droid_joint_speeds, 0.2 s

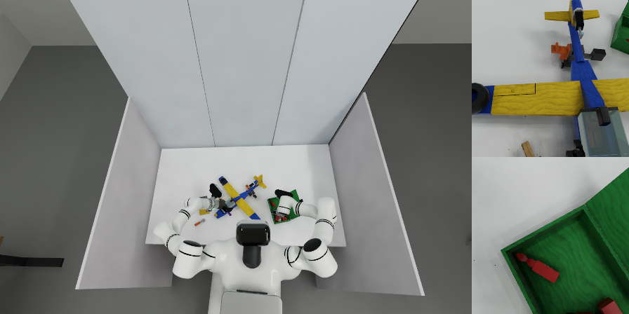R joints 44 93 -161 -77 46 56 91, 286 -191 19, 11 -5 -99, -31 -95 1, 24. L joints -25 -98 123 64 101 44 224, 334 113 53, 18 -51 -84, -79 -58 19, 44. Camera -90 41 1522, 46 2 -89, 0 -100 -2

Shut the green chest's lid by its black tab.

[0.02, -0.06, 0.03, -0.15, 0.00, 0.10, 0.06, 0.63, 0.00, 0.00, 0.00, 0.00, 0.00, 0.00, 0.00, 1.00]
